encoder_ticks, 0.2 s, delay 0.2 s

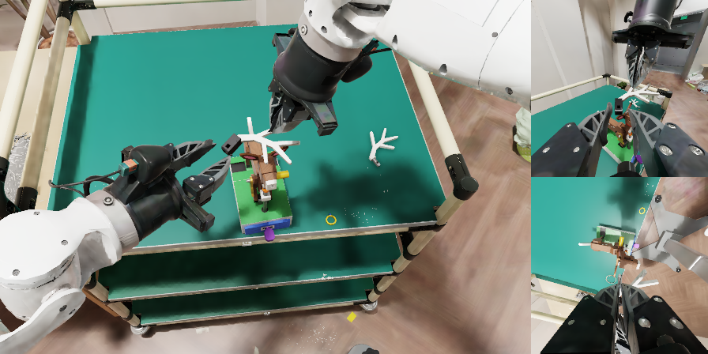R joints 31 -76 -45 -57 -115 -4 -72, 533 -42 283, 1 35 -94, -95 -28 -11, 5. L joints 43 -28 -33 -118 -70 19 4, 496 44 273, 66 -69 -30, -73 -68 -2, 27. Camera 179 6 746, 51 -5 -86, -9 -100 1
2400,1178,1537,1399,741,1997,1228,5,2539,1725,1678,709,1257,2266,2092,27

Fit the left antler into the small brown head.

2400,1178,1537,1399,741,1997,1228,0,2525,1685,1688,746,1269,2278,2082,28
